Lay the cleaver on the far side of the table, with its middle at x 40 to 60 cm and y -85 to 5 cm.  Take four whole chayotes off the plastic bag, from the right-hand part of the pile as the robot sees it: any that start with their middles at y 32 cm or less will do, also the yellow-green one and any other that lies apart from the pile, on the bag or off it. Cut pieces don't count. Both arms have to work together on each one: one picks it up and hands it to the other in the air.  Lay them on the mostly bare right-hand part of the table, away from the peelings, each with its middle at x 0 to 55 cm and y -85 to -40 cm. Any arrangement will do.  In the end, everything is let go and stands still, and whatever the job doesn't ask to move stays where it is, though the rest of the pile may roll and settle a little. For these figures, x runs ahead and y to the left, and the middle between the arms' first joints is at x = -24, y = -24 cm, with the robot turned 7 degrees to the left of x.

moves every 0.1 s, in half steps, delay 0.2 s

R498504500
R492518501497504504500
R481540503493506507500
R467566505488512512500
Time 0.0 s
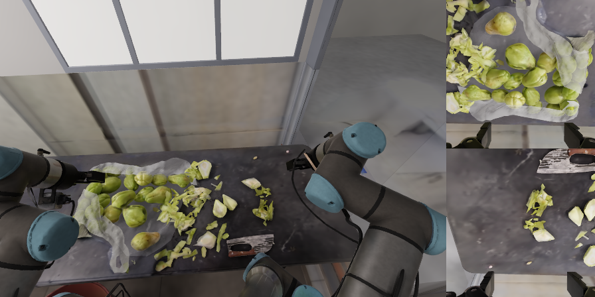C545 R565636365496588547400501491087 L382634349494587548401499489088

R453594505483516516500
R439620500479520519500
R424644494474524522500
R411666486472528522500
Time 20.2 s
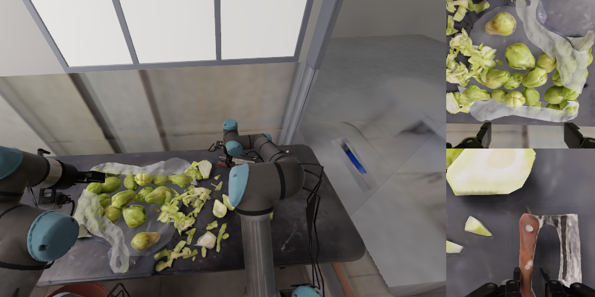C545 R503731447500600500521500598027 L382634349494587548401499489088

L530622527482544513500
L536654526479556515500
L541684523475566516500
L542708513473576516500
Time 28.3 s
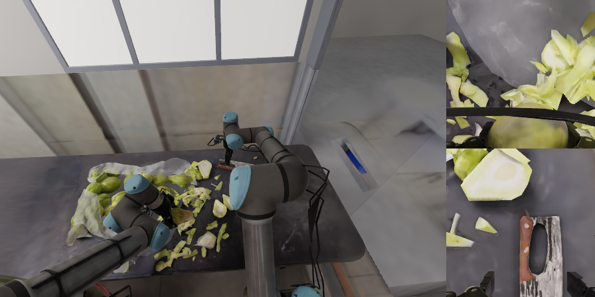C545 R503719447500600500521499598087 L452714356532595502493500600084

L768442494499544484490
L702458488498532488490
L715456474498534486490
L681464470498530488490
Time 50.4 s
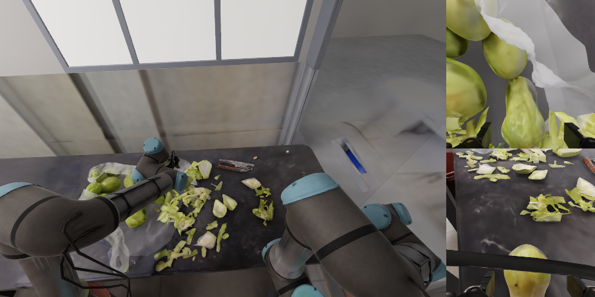C545 R596716345438577518528500596087 L427716415508597522529476593087

L500496500
hold
hold
hold
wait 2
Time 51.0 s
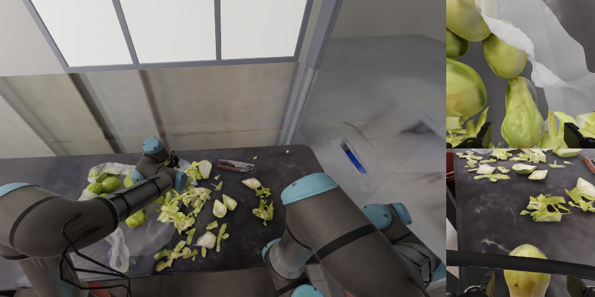C545 R596716345438577518528500596087 L427715415508597523529476593087

L502504500498500502488
L504506501493502503488
L508514503485502506488
L510522504474502508490
L512526504470502511500
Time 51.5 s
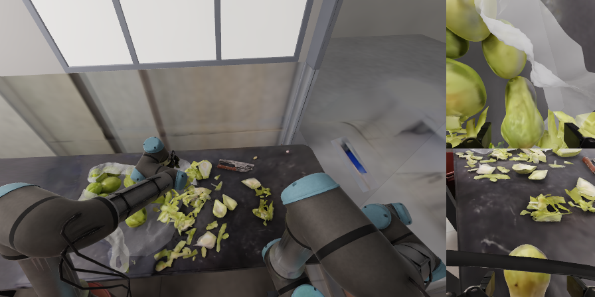C545 R596716345438577518528500596087 L427715415507597521530477593077

L512528504466502513500
L510526504470502511500
L510524504470502511500
L508524503472502510500
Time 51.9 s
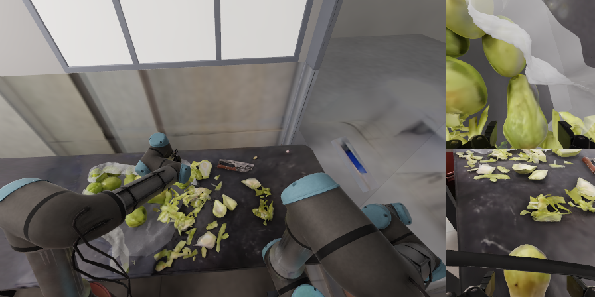C545 R596716345438577518528500596087 L428718416503600509531490595075

L508522503474502508500
L508520503479502507500
L506518501483502505500
L506518501485502506500
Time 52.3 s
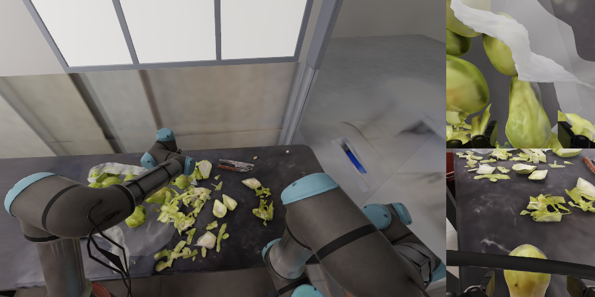C545 R596716345438577518528500596087 L429720416499600498532502595075

L504518499487502504500
L504518499489500504500
L504516501489500502500
L502514500491500503500
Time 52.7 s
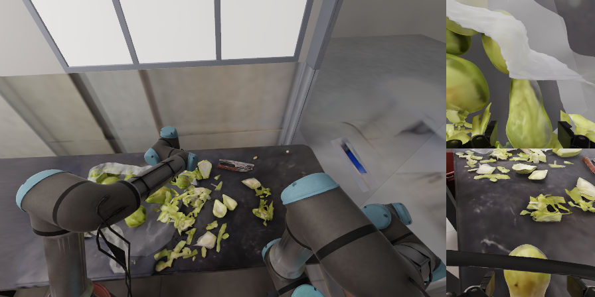C545 R596716345438577518528500596087 L430722416497600493533508594075

L502514500
L500514498
L500514498
L500514498
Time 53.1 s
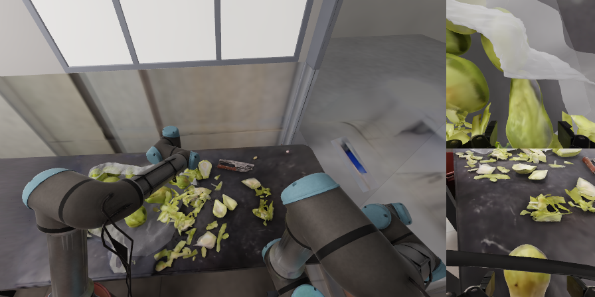C545 R596716345438577518528500596087 L430723416496599489532511594075

L500512498
L500512498
L500514498
L501514496
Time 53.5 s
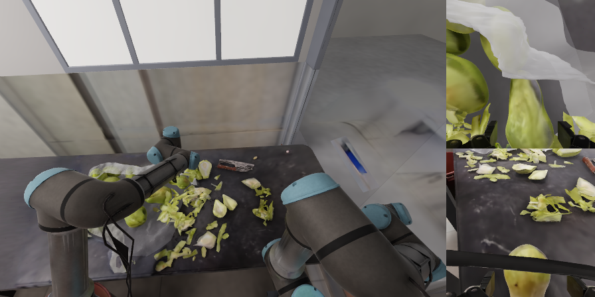C545 R596716345438577518528500596087 L430724416496599489532512594075

L501514496
L501514496
L501514496
L500514498
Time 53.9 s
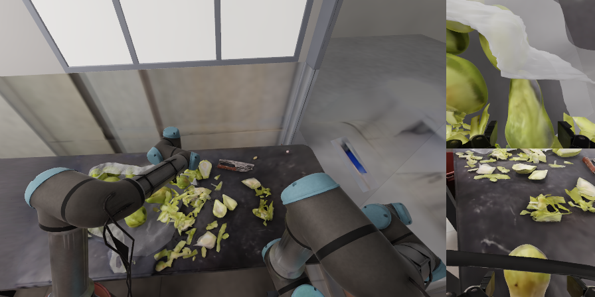C545 R596716345438577518528500596087 L430725416496599489533512594075

L500512498
L500510498
L500508498
L498506498
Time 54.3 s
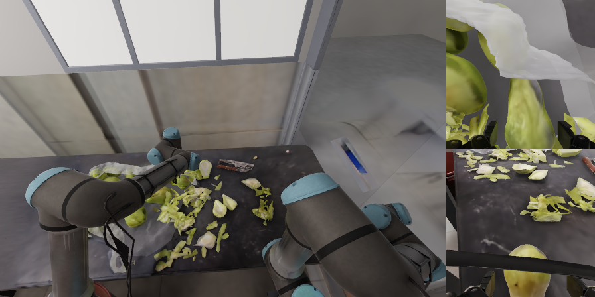C545 R596716345438577518528500596087 L430725416496599489533512594075

L498506498
L500504498
hold
hold
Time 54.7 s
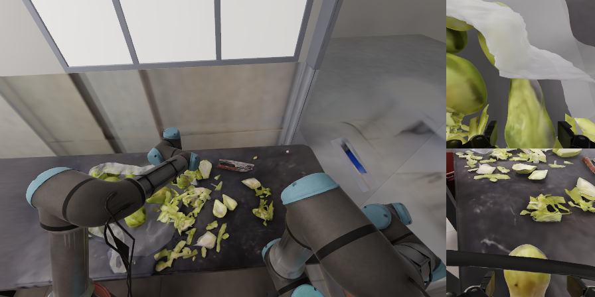C545 R596716345438577518528500596087 L430726416496599489532512594075

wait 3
L500502500
L500506500
L500514500
L500522500
L498528500
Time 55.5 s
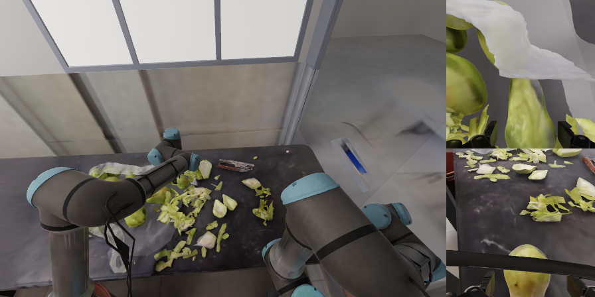C545 R596716345438577518528500596087 L430727416496599489532512594075

L498532498500498500500
L498532498
L498532498
L498526498
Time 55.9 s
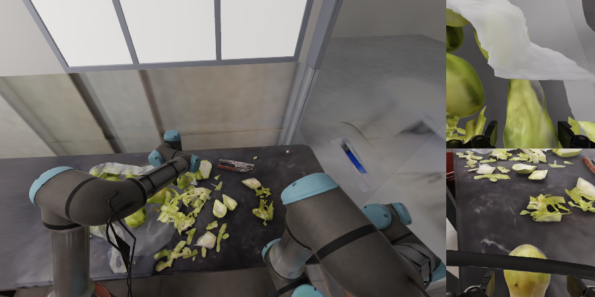C545 R596716345438577518528500596087 L430730416496599489532512594075

L498522498
L498514498
L498510498
L498506500500500500460
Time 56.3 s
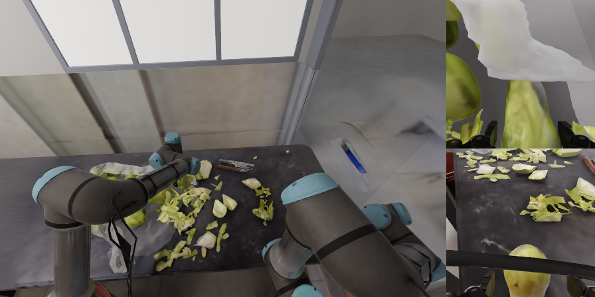C545 R596716345438577518528500596087 L430733415496599489532512594075

L498504500500500500460
L500502500500500500460
hold
L498502500500500500460
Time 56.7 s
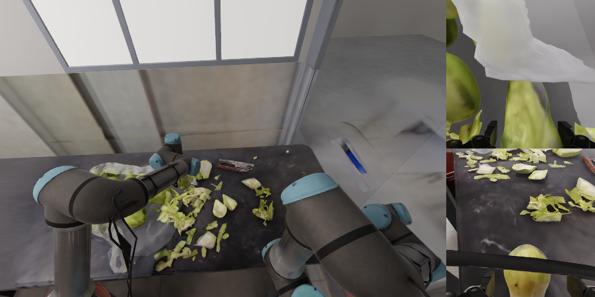C545 R596716345438577518528500596087 L430734415496599489532512594065

L498502500500500500460
L498498500500500500460
L500494500
L500486500
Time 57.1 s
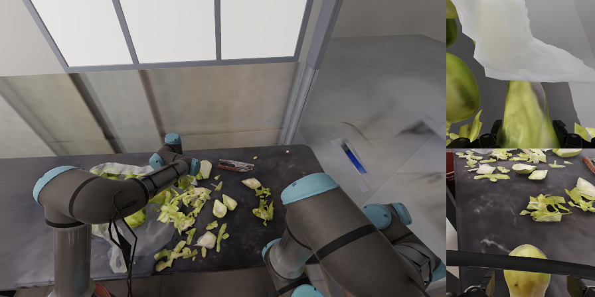C545 R596716345438577518528500596087 L430734415496599489532512594065

L500478500
L500468500
L501458504
L501454506
L501452504
L501452504
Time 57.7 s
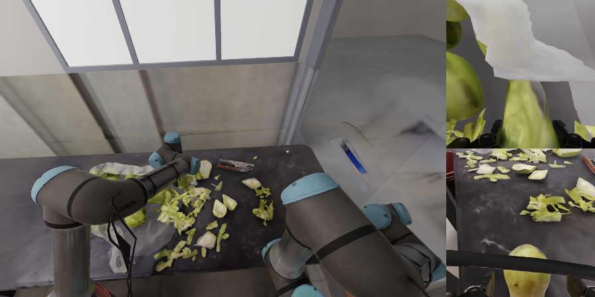C545 R596716345438577518528500596087 L430731415496599488532513594065

L501454504
L501460504
L501466504
L501474504
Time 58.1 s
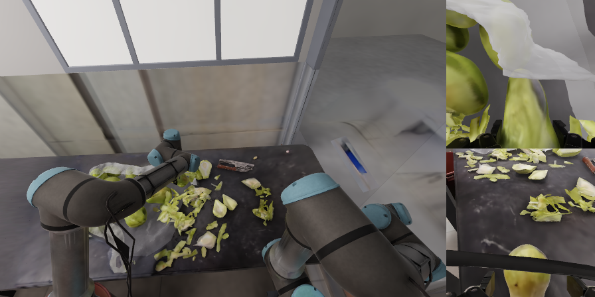C545 R596716345438577518528500596087 L430726415496599488532513594065

L501480504
L501486504
L501488504
L500490502
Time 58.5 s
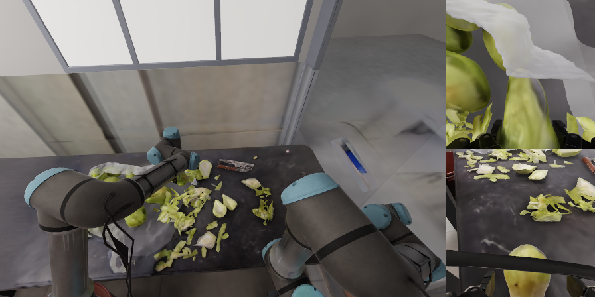C545 R596716345438577518528500596087 L430724415496599488532513594065

L500494502
hold
hold
hold
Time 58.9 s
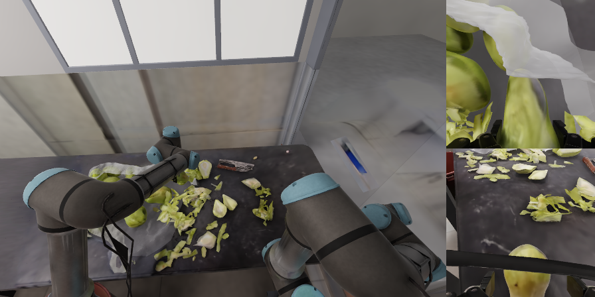C545 R596716345438577518528500596087 L430723416496599489532512594065

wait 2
L507500497
L528496488500496500490
L559486475500490500490
L598476457502484500490
L634466436502478500490
L666456415502472498490
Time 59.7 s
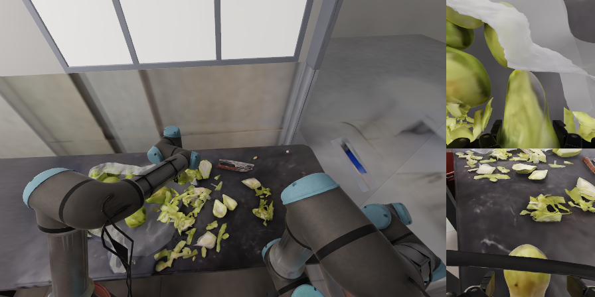C545 R596716345438577518528500596087 L434722414496599489529511595065

L689450395502466498490
L705444373502462498490
L712442352500458498490
L663456380500468498490
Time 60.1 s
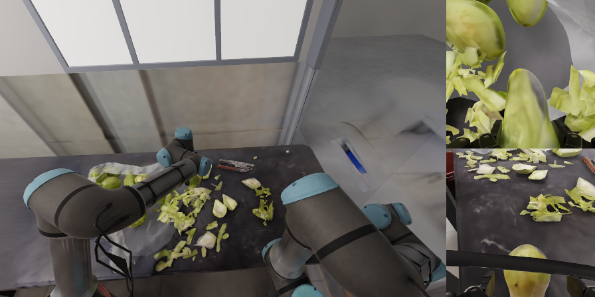C545 R596716345438577518528500596087 L457715402498599490516510598065

L659456365500466498490
L655456355498466500490
L660452337498462500490
L658452325496462499490
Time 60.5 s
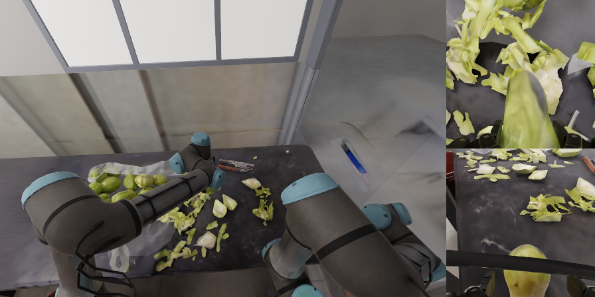C545 R596716345438577518528500596087 L478710387500600490501510600065

L644454321496462499490
L625458328496466499490
L602466344496470499490
L579472371496474499490
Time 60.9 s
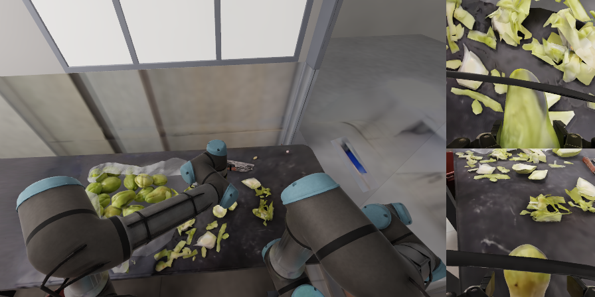C545 R596716345438577518528500596087 L494705369502599490487511599065

L556480404496482499490
L534488437498488500490
L520494463498492502490
L509498479
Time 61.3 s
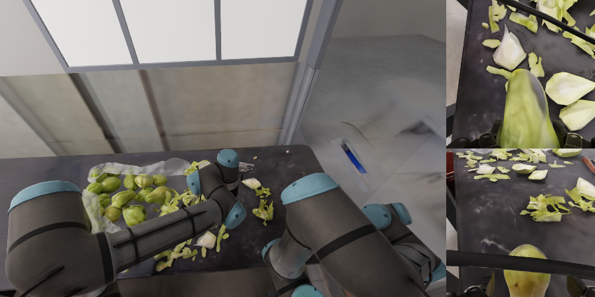C545 R596716345438577518528500596087 L503701354503599488477512597065

L506500489
L501500492
L501500494
hold
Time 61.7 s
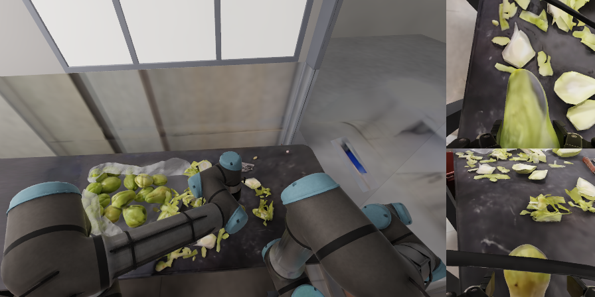C545 R596716345438577518528500596087 L504701352503599488476512596065

hold
hold
hold
hold
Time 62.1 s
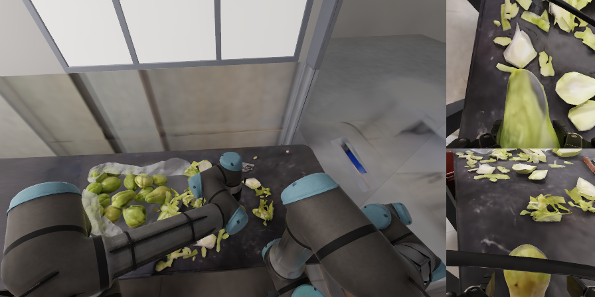C545 R596716345438577518528500596087 L504701351503599488475513596065

hold
R489498508
R457492528502494502500
R409482552503486505500
R348470575505476509500
R288458586504466513500
R236448583504460515500
R280456560502468512500
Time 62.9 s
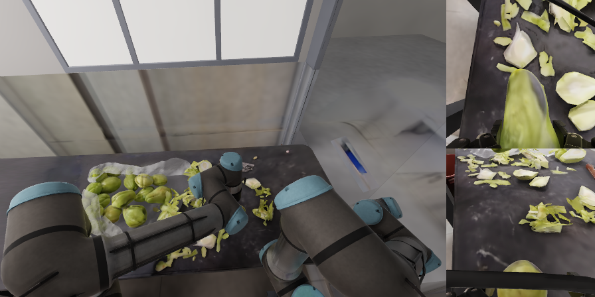C545 R584713351436575515521499598087 L504701351503599488476513596065

R254452542502464514500
R238448517499462516500
R291460505500470514500
R277456487497468516500
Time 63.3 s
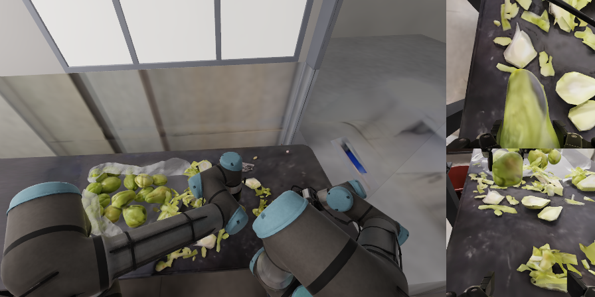C545 R555707359430571505506499600087 L504701352503599488475513596065

R284456469497470516500
R296458459496470514500
R332466459496476512500
R386476468497482508500
